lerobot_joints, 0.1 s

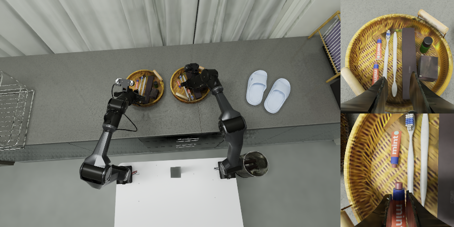R joints 13 114 -104 22 65 -2, 448 -101 80, 23 41 -88, 25 -90 -36, 12. L joints -18 82 -75 3 44 -10, 385 180 176, 67 -16 -72, -22 -97 0, 21. Camera -43 -8 1017, 33 2 -94, -5 -100 -3
{"right_j1.pos": 12.9, "right_j2.pos": 114.0, "right_j3.pos": -103.7, "right_j4.pos": 22.3, "right_j5.pos": 65.1, "right_j6.pos": -1.9, "right_grip.pos": 12, "left_j1.pos": -17.7, "left_j2.pos": 81.7, "left_j3.pos": -74.7, "left_j4.pos": 3.4, "left_j5.pos": 44.2, "left_j6.pos": -10.4, "left_grip.pos": 21}

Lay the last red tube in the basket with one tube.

{"right_j1.pos": 13.5, "right_j2.pos": 114.5, "right_j3.pos": -106.3, "right_j4.pos": 24.9, "right_j5.pos": 66.9, "right_j6.pos": -3.0, "right_grip.pos": 6, "left_j1.pos": -17.7, "left_j2.pos": 81.7, "left_j3.pos": -74.7, "left_j4.pos": 3.4, "left_j5.pos": 44.2, "left_j6.pos": -10.4, "left_grip.pos": 21}
